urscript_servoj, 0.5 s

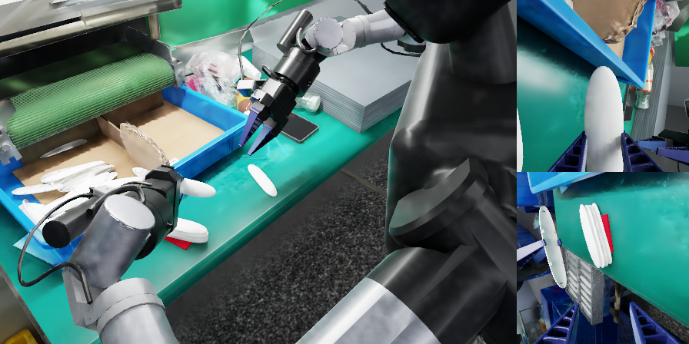R joints -39 -80 34 -117 -117 39 -45, 380 -94 133, 32 77 -56, -18 -53 -83, 43. L joints -44 61 -34 -95 118 46 62, 450 60 120, 30 -85 -44, 6 -44 90, 29. Camera 88 496 625, 31 -69 -65, -91 -41 0
servoj([-0.6863, -1.4040, 0.5980, -2.0506, -2.0417, 0.6863, -0.7909]) # right
rq_move(149) # right
servoj([-0.7616, 1.0714, -0.5957, -1.6664, 2.0652, 0.7982, 1.0901]) # left
rq_move(183) # left

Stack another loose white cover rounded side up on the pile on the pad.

servoj([-0.9298, -1.4787, 0.7873, -2.2920, -1.4761, 0.8552, -0.0475]) # right
rq_move(147) # right
servoj([-1.0664, 1.1418, -0.8286, -1.6892, 1.7583, 0.9381, 0.7391]) # left
rq_move(211) # left
